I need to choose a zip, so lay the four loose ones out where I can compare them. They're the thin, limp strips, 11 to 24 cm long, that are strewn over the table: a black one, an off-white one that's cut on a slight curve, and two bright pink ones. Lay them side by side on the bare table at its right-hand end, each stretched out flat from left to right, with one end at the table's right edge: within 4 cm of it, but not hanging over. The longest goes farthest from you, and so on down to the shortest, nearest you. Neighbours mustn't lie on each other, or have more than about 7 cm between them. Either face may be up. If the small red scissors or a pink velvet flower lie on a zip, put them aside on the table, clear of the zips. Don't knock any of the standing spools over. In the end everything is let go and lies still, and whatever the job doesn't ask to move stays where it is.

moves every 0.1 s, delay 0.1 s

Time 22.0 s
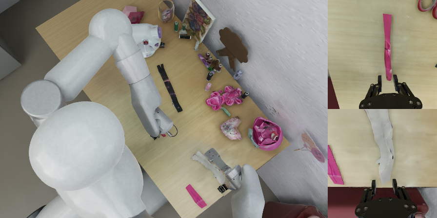C576 R563827252500600496579503562041e557709196 L497827304500600499571501571033e462719361

R470486556502503499507e509517531 L477462532502485499532
R463500557501503501500 L466481542501485498514
R461505556500502501500 L455495545500484500505
R464505559501502500500 L456500545500484500500e434493523
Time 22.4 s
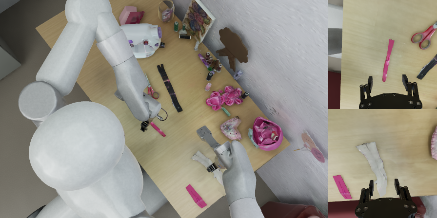C576 R553822273501600497583501556049e559714207 L486815317501600500554500584070e448706369

R462505558500503501500 L455501544500484500500
R462505558500503501500 L455501544500483500500
R462505559501502501500 L455502543500483500500
R461505558501503501500 L455502543500484500500e409515492
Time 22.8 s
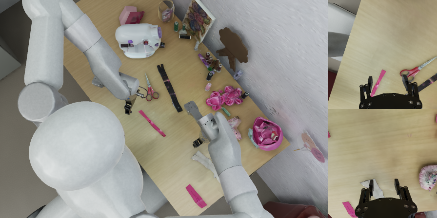C576 R539823296501600498586501550049e558723229 L467816335501600501534499594070e418705375

R462504559501503500500e480495568 L455501543500483500500e407521481
R467502561501502498500 L454502542499482500500
R473500552501502498500 L463502535499485500500
R474501541e475498542 L471501530500487500500
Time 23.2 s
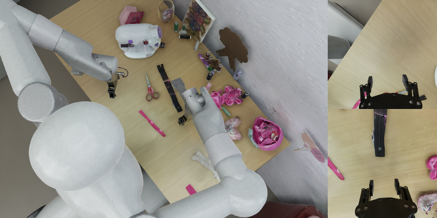C576 R526824319500600498589501545049e551725252 L449817352500600500513500599070e386710369

R483501528500501500500 L481500521500492499500
R489500521 L487500514500494499500
R495500510 L494500508500497500500
R496500504e496494506 L499500504
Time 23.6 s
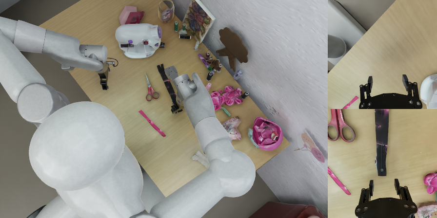C576 R520825329500600498590501543049e544725263 L441817360500600500503500600070e374713361

Re498494504 L501499502
R502499502
hold
hold
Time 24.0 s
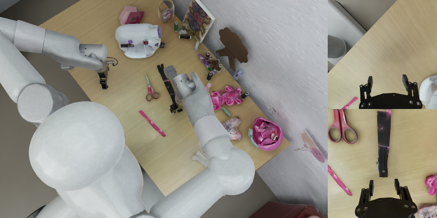C576 R519825329499600498590501543049e543724264 L441817360499600500502500600070e373714361

hold
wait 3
R498506503500498499488
R496512506500496499488
R496508504500497500492
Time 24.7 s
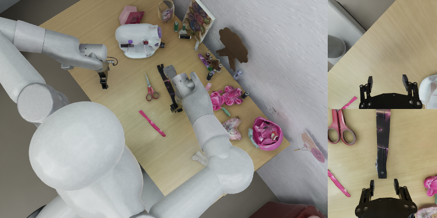C576 R519826330500600499589500545043e542723265 L441817361500600500502500600070e373714361

R498508501500498500500e493492509
R499510501500497500500e492492510
R502508503500496498500
R500507502
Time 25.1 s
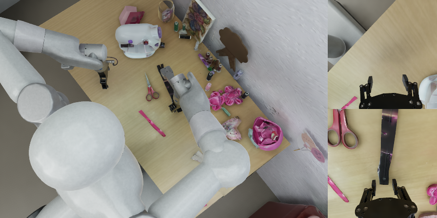C576 R518830331500600499587500549039e540722268 L441817361500600500502500600070e373714361

R499507500
R499507499
R499506499
R499505499
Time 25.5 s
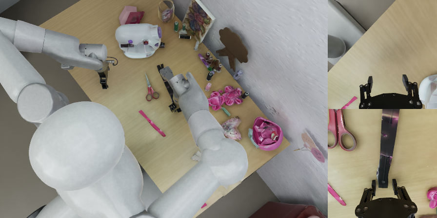C576 R518832332501600499587499550039e538723269 L441817361500600500502500600070e373714361

R500505499
R500505500
R499503500e497498503
R499502499e498497503
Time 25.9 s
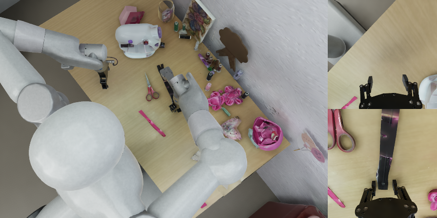C576 R518834332501600499587500550039e538724270 L441817361500600500502500600070e373714361

R500502499
R499502498
R499502498
R499502498
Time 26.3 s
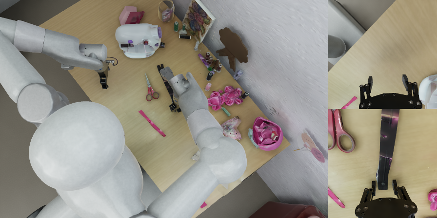C576 R518834332501600499587499550038e537723270 L441817361500600500502500600070e373714361

R499502498
R499502498
R499503498
R499503498499500501500
R499503498499500501483
R499503498499500501483
R500503498499500500482
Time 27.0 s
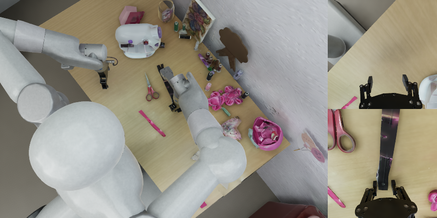C576 R518834332500600498587501550024e537723270 L441817361500600500502500600070e373714361

R500502498500500500491
R499502498500500500492
R500502498500500501492
R500502498
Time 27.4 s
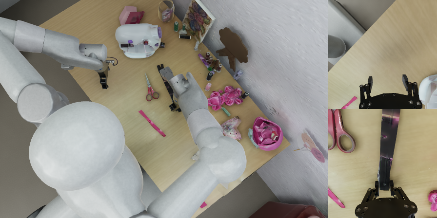C576 R518834332501600499587500550024e537723270 L441817361500600500502500600070e373714361

R500497498
R500491498
R500492499
R502496501
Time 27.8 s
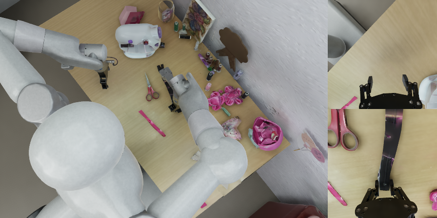C576 R517833331500600498586501550024e538722270 L441817361500600500502500600070e373714361

hold
hold
hold
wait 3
R508500492499499500506
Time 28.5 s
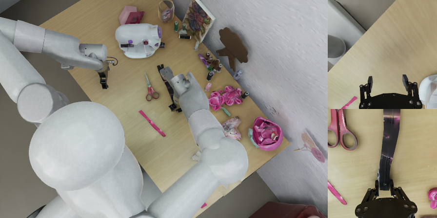C576 R518832331500600498587501550024e539721269 L441817361500600500502500600070e373714361

R515500483499498500500
R530500468500497499500
R539500457500496499500
R545499452500496500500
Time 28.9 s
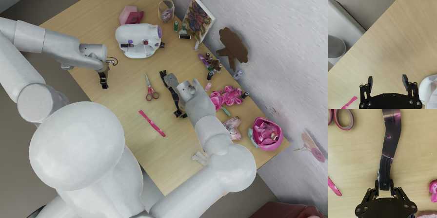C576 R525832322500600498584501554024e544718263 L441817361500600500502500600070e373714361

R543499452500495500500
R543499451500496499500
R542499451500496500500e522493452
R542498451500497500500e520498447
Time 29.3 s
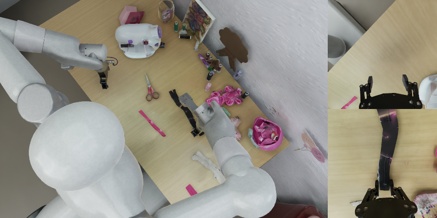C576 R542832303501600498580501560024e554711248 L441817361500600500502500600070e373714361

R539500450500499501500
R538500449
R541499450e508499448
R541499450e505505444
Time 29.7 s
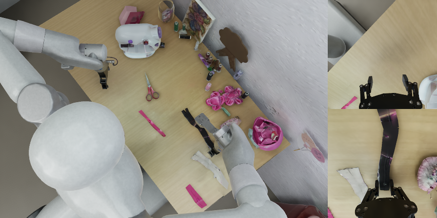C576 R558832284500600498577501563024e559708229 L441817361500600500502500600070e373714361

R537501449
R530502457
R528501466e497507466
R519501477e497512471
